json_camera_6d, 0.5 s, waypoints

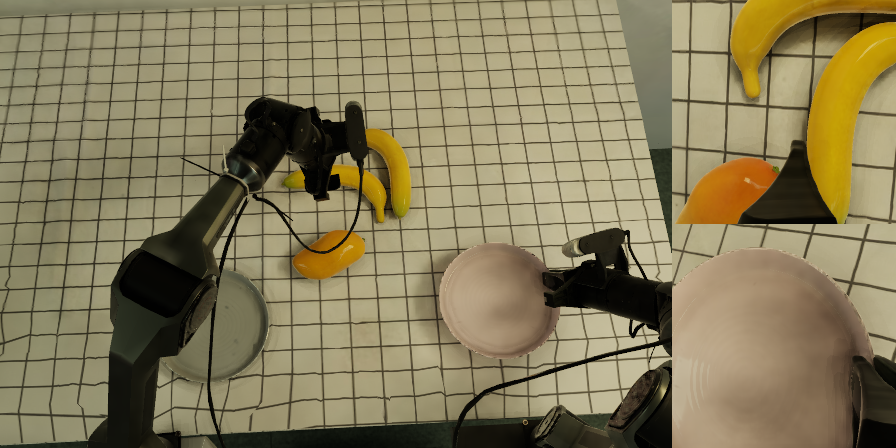R 337 85 930, -40 -8 91, 90 -22 38, 3. L -8 -97 973, 30 14 94, 11 98 -18, 60. Camera 972, 0 -33 -94
{"right": {"position": [0.337, 0.085, 0.930], "rotation": [-0.165, -0.973, -0.163, 0.900, -0.216, 0.379], "gripper": 0.003}, "left": {"position": [-0.008, -0.097, 0.973], "rotation": [0.948, -0.157, -0.276, 0.110, 0.978, -0.177], "gripper": 0.060}}

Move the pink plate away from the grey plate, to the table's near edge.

{"right": {"position": [0.324, 0.093, 0.970], "rotation": [-0.171, -0.973, -0.155, 0.898, -0.219, 0.382], "gripper": 0.000}, "left": {"position": [-0.001, -0.089, 1.031], "rotation": [0.950, -0.152, -0.272, 0.107, 0.979, -0.172], "gripper": 0.061}}
